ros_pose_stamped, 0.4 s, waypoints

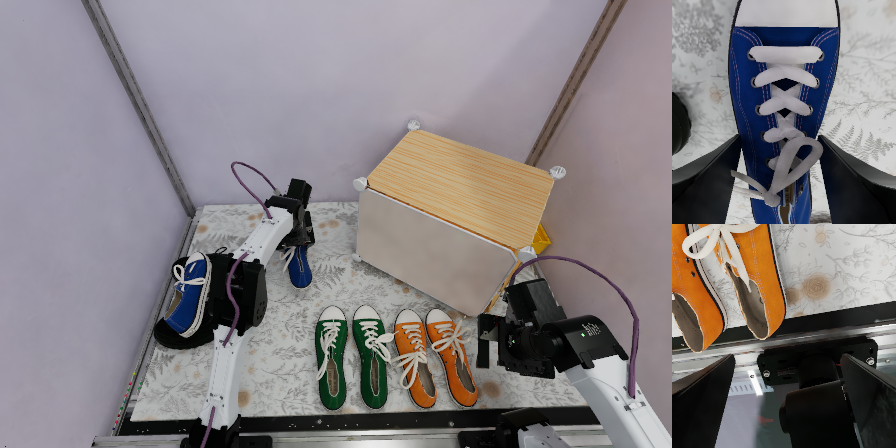R 130 -282 170, 33 -3 -94, -18 -98 -4, 86. L 518 179 84, 44 9 -89, 19 -98 -1, 61. Camera -110 64 894, 66 -1 -75, -2 -100 0
right_pose: {position: {x: 0.1297, y: -0.2817, z: 0.1696}, orientation: {x: -0.981, y: 0.094, z: -0.167, w: 0.003}}
right_gripper: {position: 0.0858}
left_pose: {position: {x: 0.5175, y: 0.1787, z: 0.0837}, orientation: {x: -0.969, y: -0.090, z: -0.228, w: 0.027}}
left_gripper: {position: 0.0612}

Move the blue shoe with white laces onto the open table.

right_pose: {position: {x: 0.1297, y: -0.2816, z: 0.1695}, orientation: {x: -0.982, y: 0.094, z: -0.166, w: 0.003}}
right_gripper: {position: 0.0868}
left_pose: {position: {x: 0.5185, y: 0.1782, z: 0.0596}, orientation: {x: -0.967, y: -0.090, z: -0.235, w: 0.026}}
left_gripper: {position: 0.0207}
